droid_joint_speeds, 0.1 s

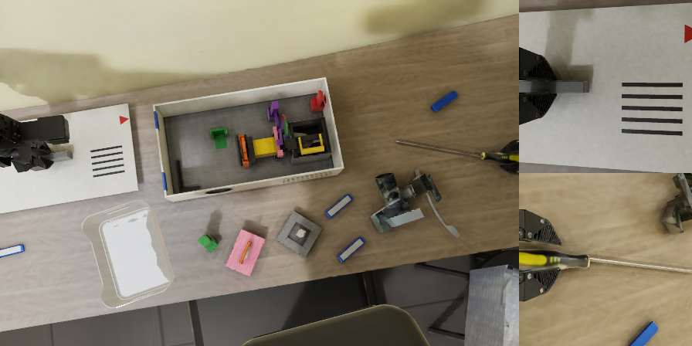R joints 99 -106 -34 -53 -48 -39 44, 313 -536 20, 10 42 -90, 97 -25 -1, 27. L joints 82 126 41 -70 26 5 -47, 464 458 42, 0 -2 -100, -100 -1 0, 14. Camera 202 34 990, 16 -3 -99, -16 -99 0

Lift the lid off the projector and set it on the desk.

[0.01, -0.02, -0.01, 0.01, -0.01, -0.02, 0.02, 1.00, 0.01, 0.00, 0.00, 0.03, 0.00, -0.02, 0.00, 1.00]
